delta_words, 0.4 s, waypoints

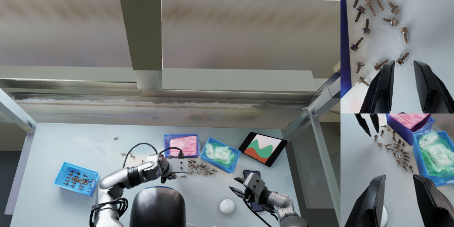R 241 900 184, -69 54 48, 58 2 81, 32. L 33 1004 243, 40 92 -3, -1 -2 -100, 23. Camera 1031, 2 89 45, 100 -2 0

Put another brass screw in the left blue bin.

R right 0 tipaway 0 L right 1 down 15 away 1 tipaway 0 open 1
